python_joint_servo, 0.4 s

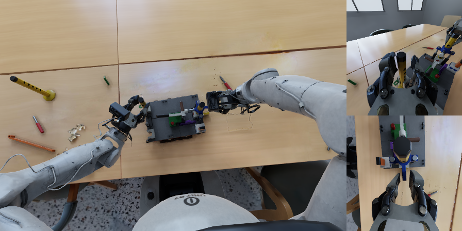R joints 42 -81 -91 -92 -11 -31 -36, 419 -146 163, -1 61 -79, 100 3 1, 24. L joints 10 -34 35 -105 12 17 47, 454 137 204, 78 -63 -2, -63 -78 1, 39. Camera 238 32 909, 20 -2 -98, -9 -100 0
right.servo_j([0.735, -1.411, -1.587, -1.612, -0.191, -0.534, -0.632])
right.gripper.move(0.024)
left.servo_j([0.182, -0.595, 0.608, -1.827, 0.207, 0.305, 0.820])
left.gripper.move(0.039)

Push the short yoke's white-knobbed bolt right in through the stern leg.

right.servo_j([0.755, -1.406, -1.595, -1.617, -0.209, -0.549, -0.640])
right.gripper.move(0.028)
left.servo_j([0.171, -0.548, 0.622, -1.864, 0.231, 0.308, 0.816])
left.gripper.move(0.042)
